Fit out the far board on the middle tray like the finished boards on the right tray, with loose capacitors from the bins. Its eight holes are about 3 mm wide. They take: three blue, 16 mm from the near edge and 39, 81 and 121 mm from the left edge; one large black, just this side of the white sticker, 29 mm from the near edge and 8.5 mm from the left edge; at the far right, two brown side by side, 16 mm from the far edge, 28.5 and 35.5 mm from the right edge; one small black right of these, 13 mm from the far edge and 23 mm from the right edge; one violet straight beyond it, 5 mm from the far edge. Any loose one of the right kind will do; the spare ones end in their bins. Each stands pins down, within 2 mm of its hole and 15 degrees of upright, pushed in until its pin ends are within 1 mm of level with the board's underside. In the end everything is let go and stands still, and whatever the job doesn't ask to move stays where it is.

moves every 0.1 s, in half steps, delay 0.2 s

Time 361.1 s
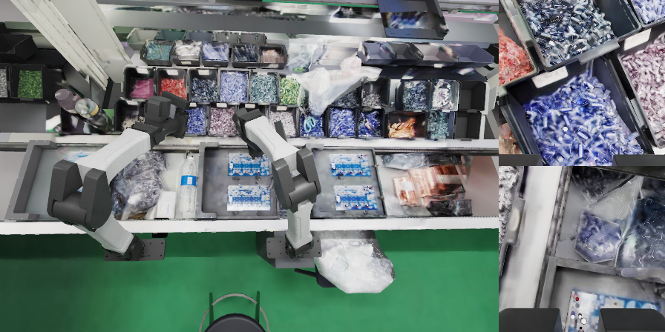C572 R525707326546589504518495402004 L450700350529572563590501457013

R500504500
hold
R500504500
hold
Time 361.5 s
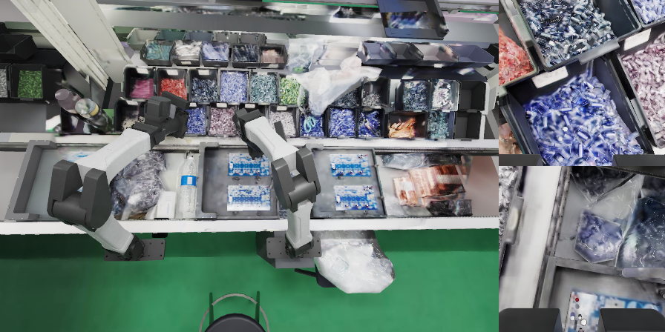C572 R525707326546589504518495402004 L450700350529572563590501457013

R502504499
hold
R500504500
hold
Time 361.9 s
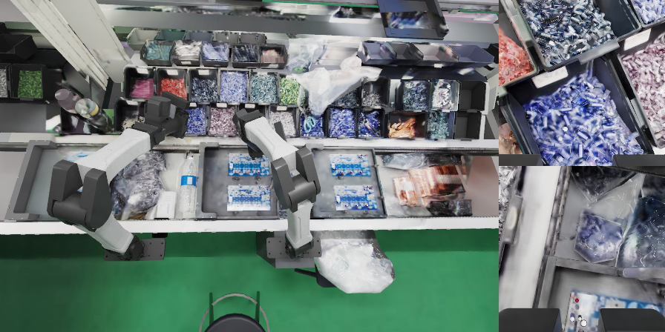C572 R525708326546589504518495402004 L450700350529572563590501457013

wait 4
L502500499
hold
hold
R500500500500500500520
R500500500500500500520
R500500500500500500517
R499500506
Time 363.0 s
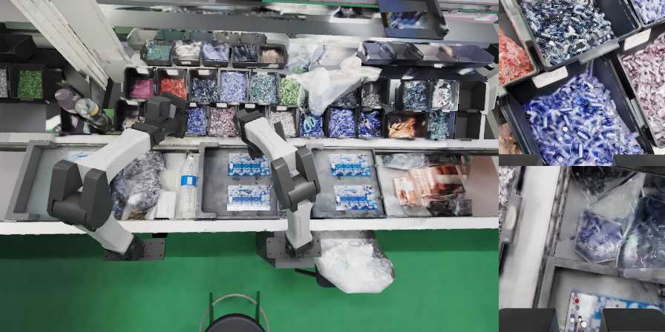C572 R526708326546589503518494402015 L450700350529572563590501457013

R499500506
R499500506
R499500506
R499500506
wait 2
R499498503
hold
R499494503
R499488503
R498478504
R496470505
R488456503
R482446504
R478446502
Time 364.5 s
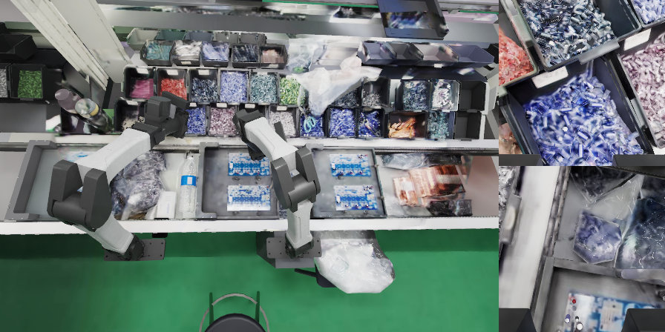C572 R526708326547588503518494402023 L450700350529572563590501457013

R478452502
R476458499
R476458499
R477458498
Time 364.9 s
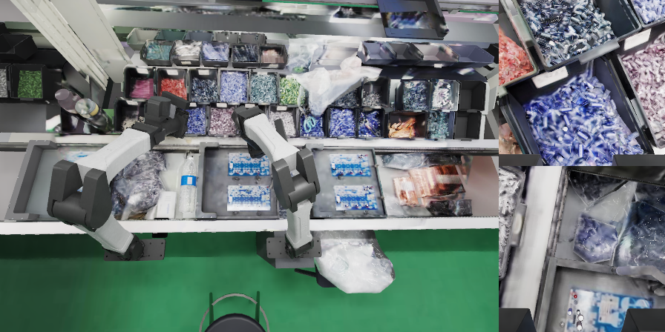C572 R525703326547588502517494402023 L450700350529572563590501457013

R477460498
R476460496
R479464497
R482468497
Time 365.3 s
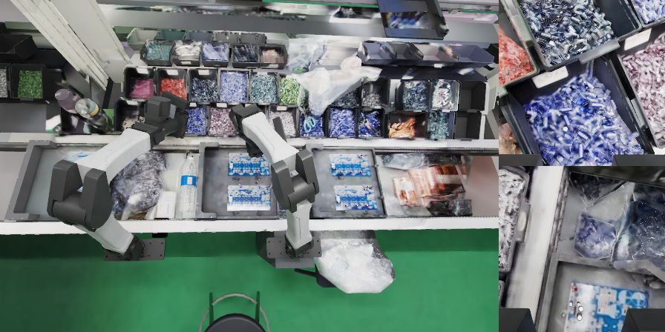C572 R523700326547588503517494402023 L450700350529572563590501457013

R483472496
R485474495
R485474495
R485476495
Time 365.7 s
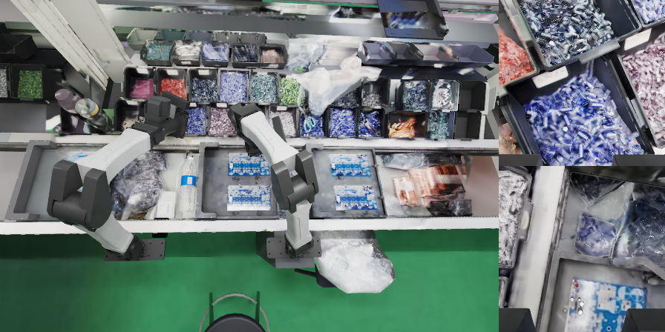C572 R523699326547588503516495401023 L450700350529572563590501457013

R485476495
R487480498
R492484498
R496488498
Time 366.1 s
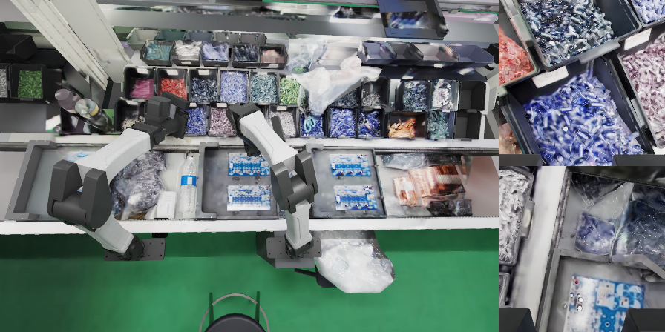C572 R521698326547588503517495402023 L450700350529572563590501457013

R497490499
R497492499
R497492499
R498492501
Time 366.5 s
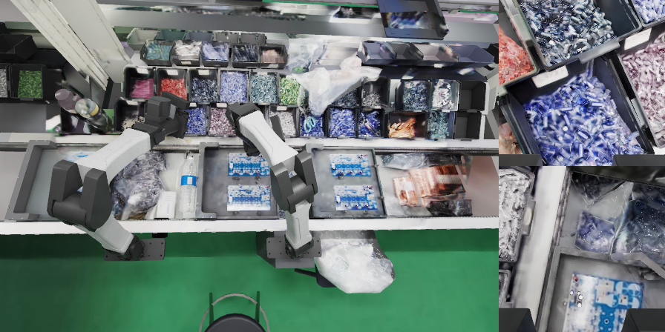C572 R521697326547588503518494402023 L450700350529572563590501457013

R498492501
R500494500
hold
hold
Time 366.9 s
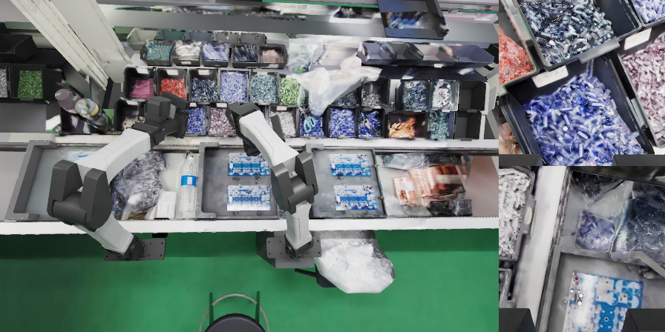C572 R521696326546589504518495402023 L450700350529572563590501457013

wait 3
L502500503
L503502505
L508506514
L512508523
L511510526
L515512531
L518512533
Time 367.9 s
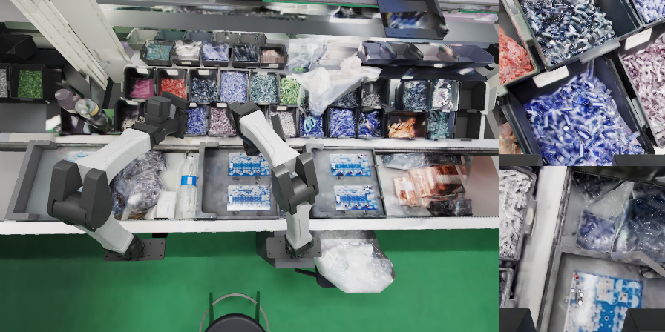C572 R521696326546589504518496402023 L450700350529572563591501457013

L519510535
L521508534
L521508530
L520510528
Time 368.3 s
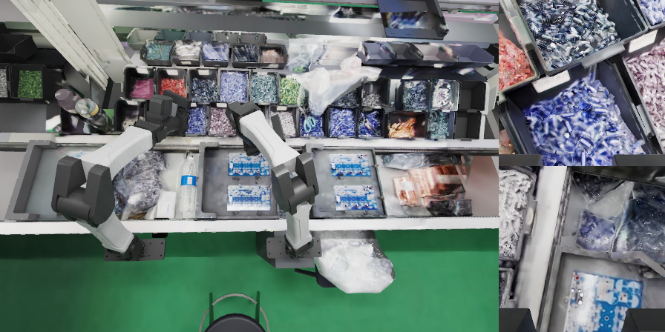C572 R521696326546589504518496402023 L450701353529572563591501458013

L520512528
L518510524
L515508521
L514506519
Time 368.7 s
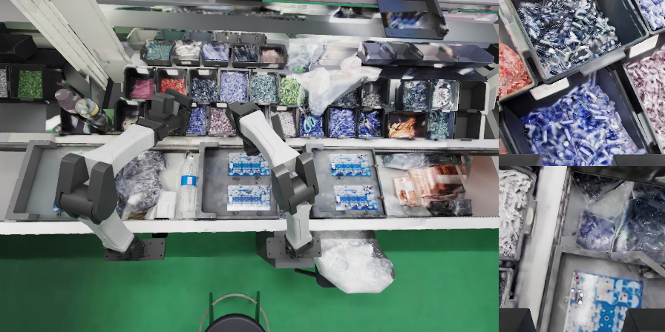C572 R521696326546589504518496402023 L451701354529572563590502457013

L514506519
L514506519
L512508511
L506506506
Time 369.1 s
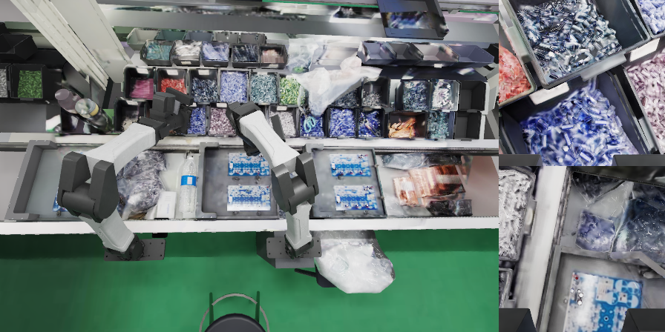C572 R521696326546589504518495402023 L452701356529572564591501458013

L502502503
hold
hold
hold
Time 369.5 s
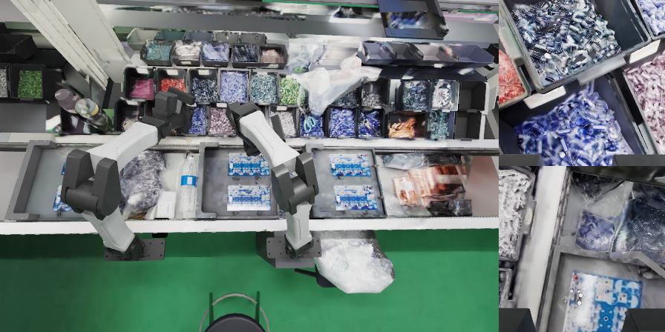C572 R521696326546589504518495402023 L453702357529572563591501458013

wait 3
L498502501
L498506501
L497510502
L497512502
L497514502
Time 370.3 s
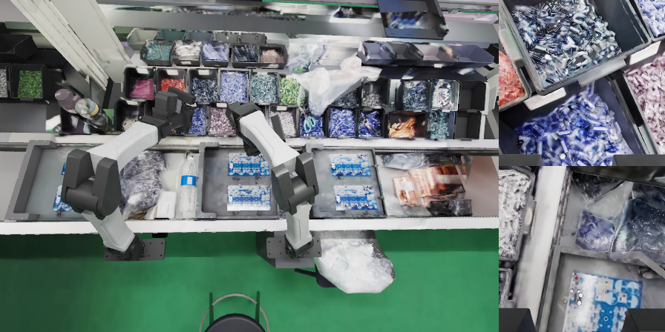C572 R521696326546589504518495402023 L453703357529572563591501458013

L497514499
L496516498
L495514496
L494512494
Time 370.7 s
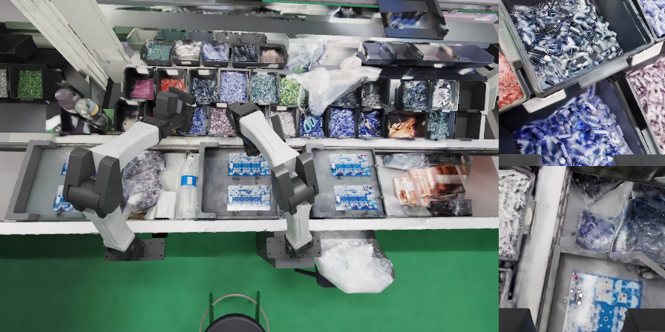C572 R521696326546589504518495402023 L453704358529571564591501458013

L495512491
L495512491
L495512491
L494512490
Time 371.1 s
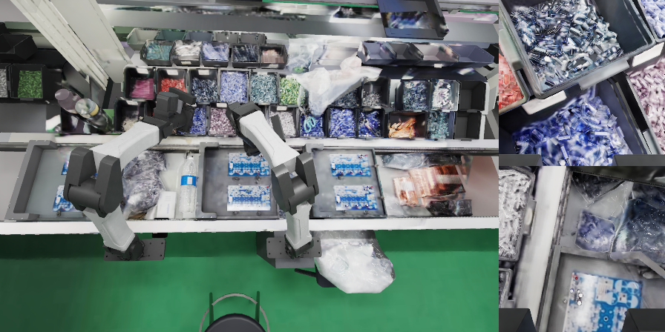C572 R521696326546589504518495402023 L454704358529571564591501458013

L494512490
L496512490
L497510492
L499506494
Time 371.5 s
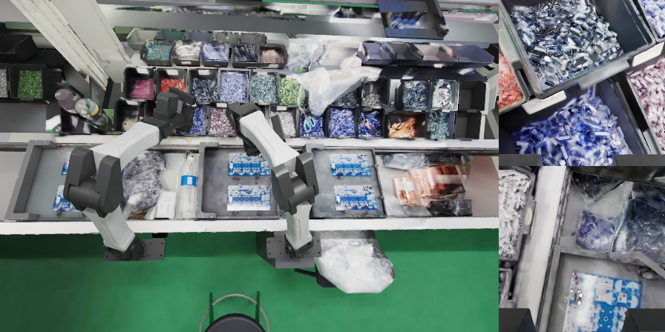C572 R521696326546589504518495402023 L453704358529571564591501458013

L500506496
L500504496
L500504496
L500504496
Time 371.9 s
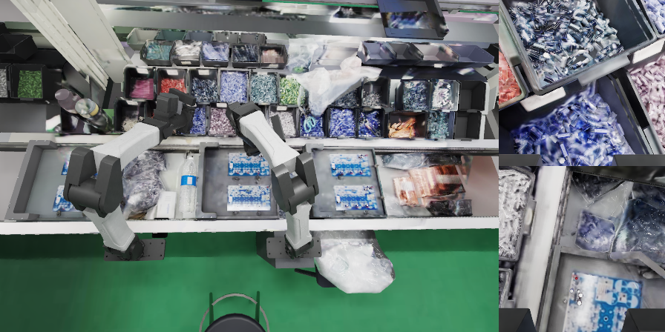C572 R521696326546589504518495402023 L453705358529571564591501458013

L500504496
L500502496
L500502496
L499502498
hold
L499500498
hold
L500494500
L500488500
L500482500
L499478498
L499476498
L500476500
L499478503
L499478503
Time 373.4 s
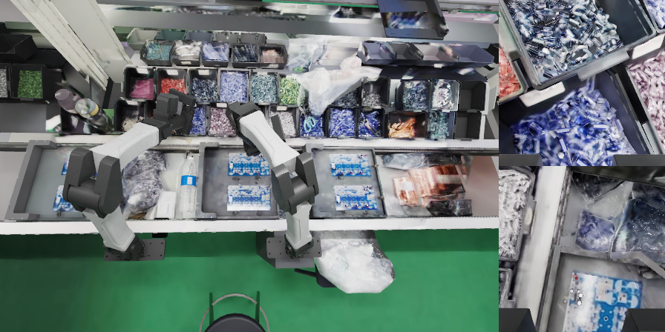C572 R521696326546589504518495402023 L453705357529572563591501458013

L499478503
L502476503
L503478505
L503480508
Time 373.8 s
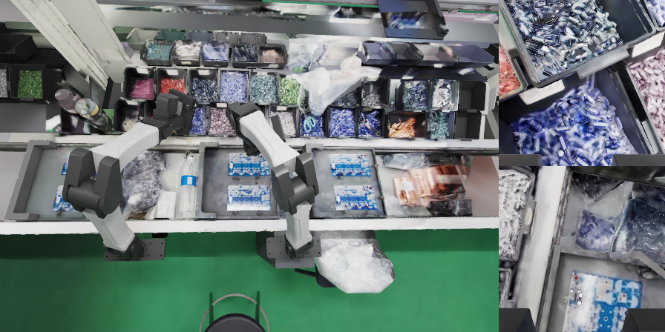C572 R521696326546589504518495402023 L453705356529573562591501458013

L501480509
L502480511
L504480510
L504482510
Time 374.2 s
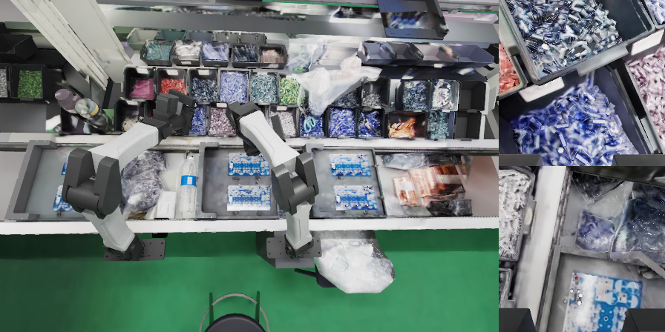C572 R521696326546589504518495402023 L453705355529573562591500458013

L502482511
L502484511
L504486510
L503488508
L501490509
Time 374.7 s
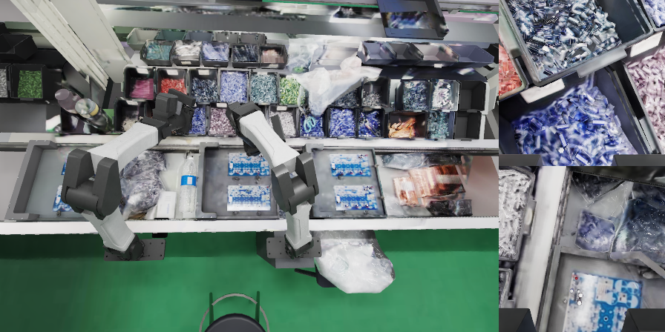C572 R521696326546589504518495402023 L453704355529573562591501458013

L503492508
L501494506
L500496504
L501498502
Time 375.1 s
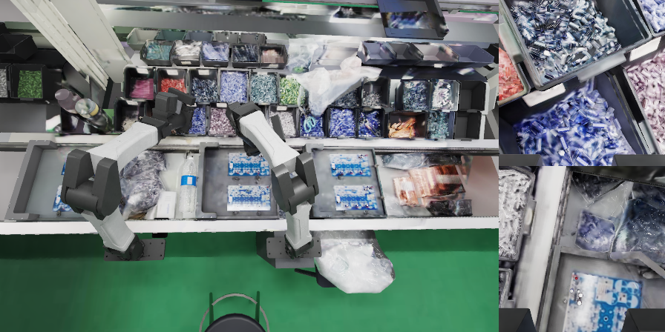C572 R521696326546589504518495402023 L453703356529572563591501458013

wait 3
L500502500
hold
L500506500
L500510500
L500516500
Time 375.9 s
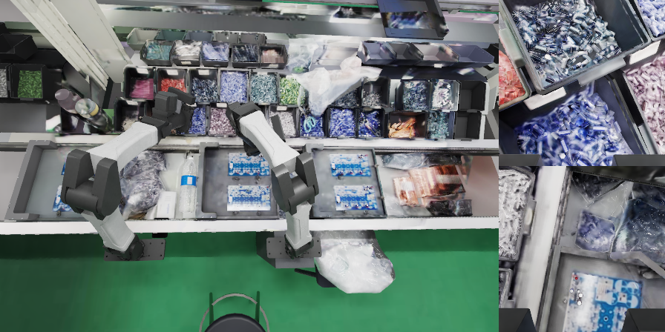C572 R521696326546589504518495402023 L453702357529572563591501458013

L501520497
L500526496
L497530492
L496530490
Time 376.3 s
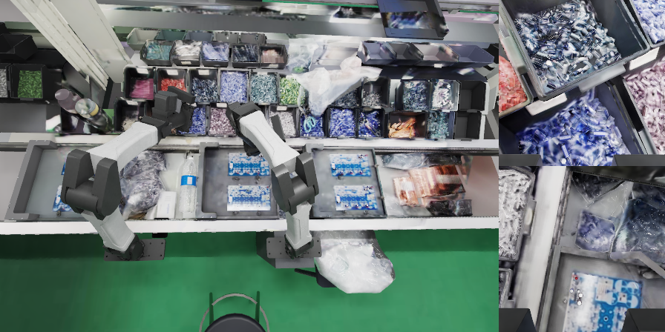C572 R521696326546589504518495402023 L453702358530570565591501458013

L498532489494502501500
L497532488494502501500
L496534486492500503500
L497536483490500504500
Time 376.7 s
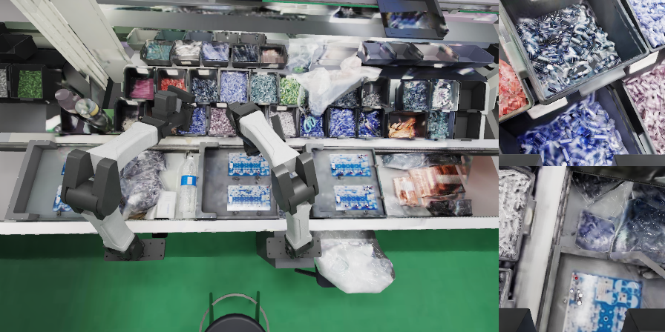C572 R521696326546589504518495402023 L454701359530569566590502457013

L497536483490500504500
L495536484490500504500
L495534484492500503500
L496530486492500503500
L497524492494500501500
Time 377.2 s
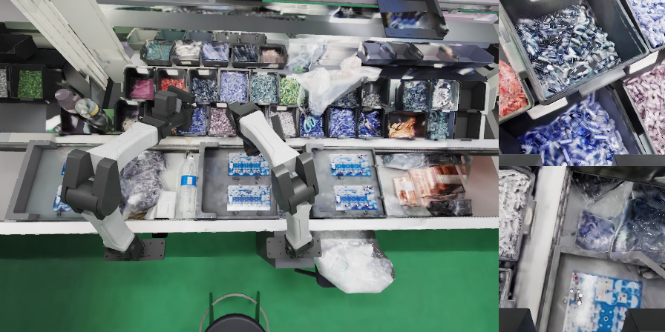C572 R521696326546589504518495402023 L454702358530569566590502457013

L499512498
hold
hold
hold
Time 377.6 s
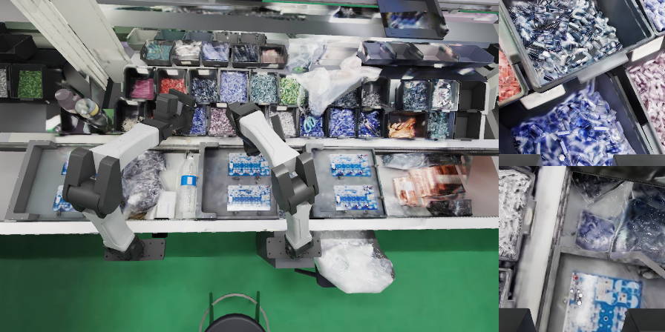C572 R521696326546589504518495402023 L453705357529571564590501457013

L500502500500500500487
L500502500500500500487
hold
hold
hold
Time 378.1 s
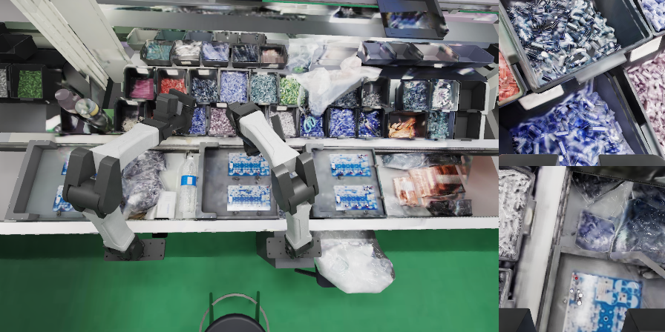C572 R521696326546589504518495402023 L453705357530571564590501457002

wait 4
R499498498499496498500
R498496497499494498500
R494486490501480497500 L500498500
R491476482504468495500
R492464472507456493500 L499478498
R493450474512450493500 L499458498
R499446475511452491500 L498428497504500500498
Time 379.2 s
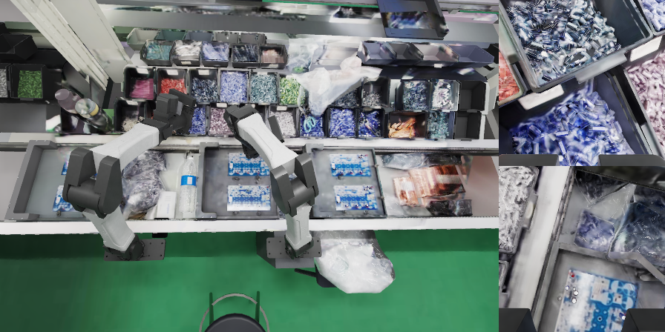C572 R520696323547588507527493404023 L453705357530571564590501457002

R501454476510454489500 L496398498508500497498
R505466481507462489500 L499386506514500496498
R505466478508460486500 L509360515519500493498
R506464475509456485500 L519342516518500491498
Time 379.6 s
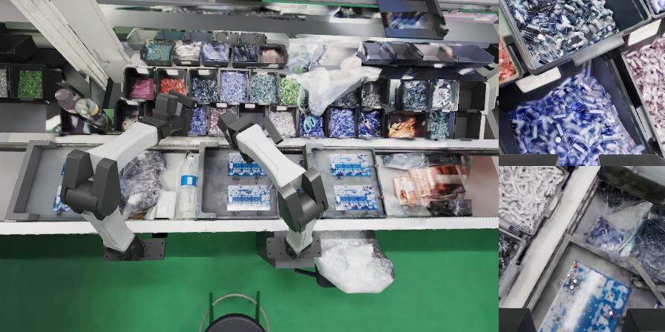C572 R519690319546586523549497413023 L452704352528576558590500457002

R505468481507466489500 L518358522520500490498
R508468483507468489500 L535362518518498484498
R509470485509468488500 L551370499510496482498
R511472479509468488500 L562376490506496480498
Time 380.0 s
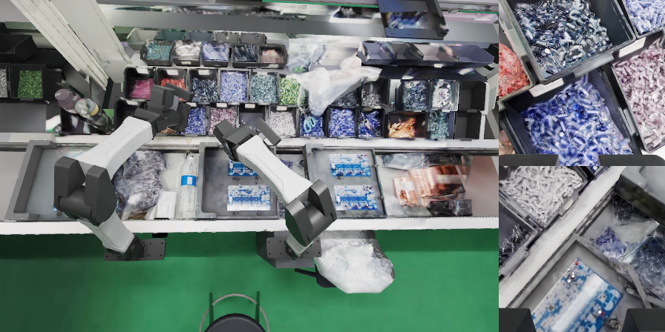C572 R519687315545582535565497424023 L452694352528577557590499457003

R509470480509466488500 L573368488507496477498
R512470481509468488500 L574364487505494474498
R512472478508466483500 L578362485504492472498
R509478485506476487500 L560382494510494475498
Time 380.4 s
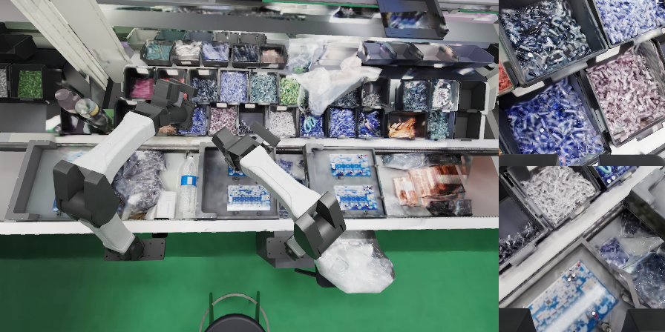C572 R519684312542578545576496435023 L459686347530581551591493458003

R509478488506476487500 L564392489505494474498
R511480488509476488500 L568398477499494475498
R513478483509472485500 L583386474497494472498
R512478485507478489500 L573404485500496474498
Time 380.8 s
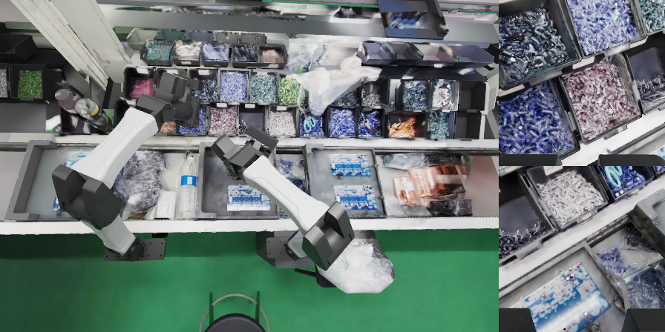C572 R520681309540575553584493446023 L467677344533581548591486462003

R513478487509478488500 L569420478496496474497
R513480487509476485500 L567434468488494477497
R514480482510472482500 L576430460484494477497
R513482487508478486500 L568432472491496477497
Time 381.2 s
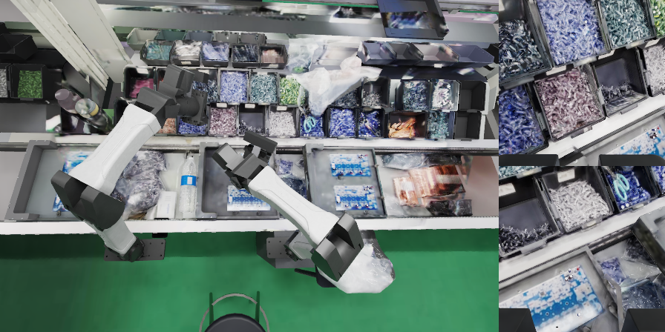C572 R522679307537570561590490457023 L476667339538580546591477465003

R515482486508478486500 L569434471492494476497
R517482485510476482500 L571438463486492478497
R519482481511472479500 L578442454484492477497
R522482482512472478500 L592454455482492476497
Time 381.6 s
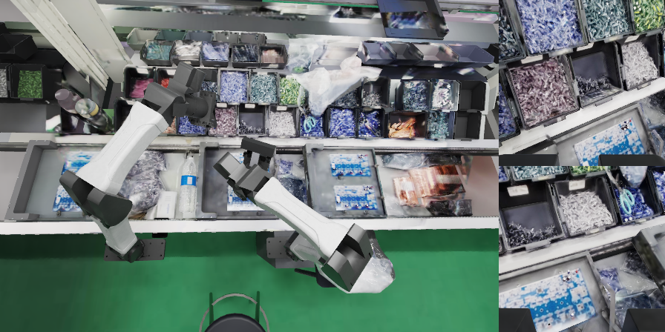C572 R523677304533565568594486468023 L484662333541582539590470470003

R524482482512472478500 L593468456481490477497
R524482482513474475500 L594480458477488479497
R519486488509482480500 L566480471484490482497
R520488490509482480500 L566482471485490483497
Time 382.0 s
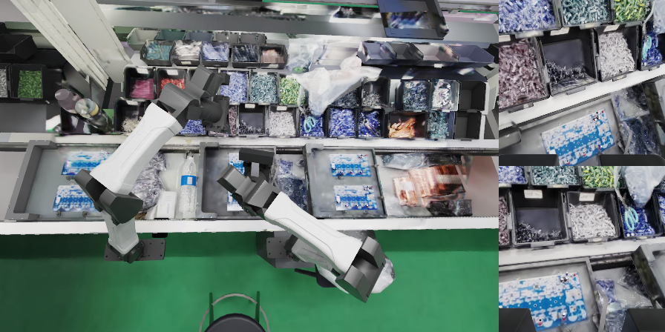C572 R525675301528558577596480481023 L497660327544584532589462476003

R521488489511480479500 L570480468485490483497
R524488482511478477500 L583484460482490483497
R519488488509484480500 L569484464483494484497
R520490490511484479500 L568486462483492484497
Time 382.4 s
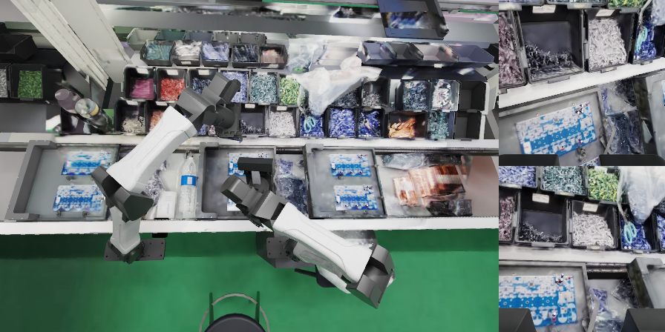C572 R528674299524552582595472490023 L506664322545585526589457484003

R523492491512482478500 L570486461483490484497
R527492486513480475500 L578490459481490484497
R523492491511486479500 L566482466486492485497
R522494494511486479500 L568490465484492486497
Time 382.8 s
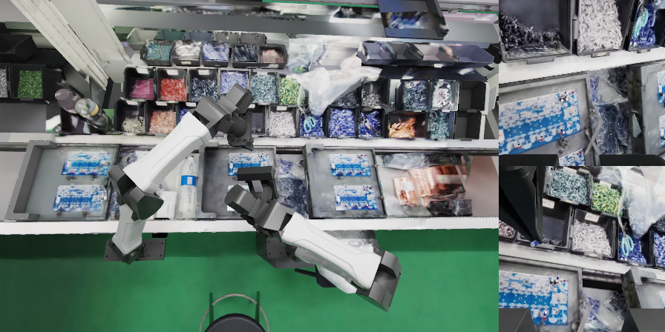C572 R530673297519545587593465498023 L515668316546587519589455491003

R522496494511486479500 L565492469485490488497
R524498492510486478500 L568496465485490488497
R520496495508488479500 L562494467487494487497
R515498502506492482500 L553490472489494486497
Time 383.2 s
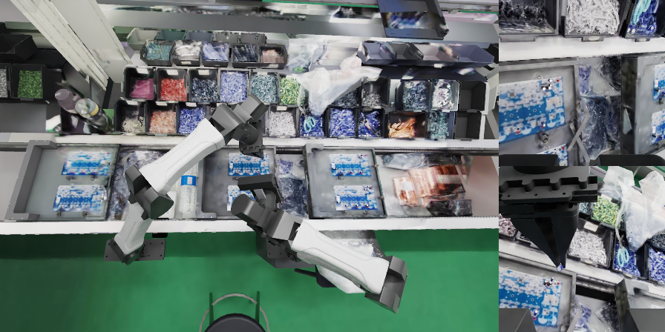C572 R533673295515538591590457503023 L524673311546588513589454498003

R512500504505494485500 L546484479492494486497
R511502507503496489500 L539484483493494488497
R513504506501498490500 L536488482494496490497
R510502505502498492500 L534488483494498490497
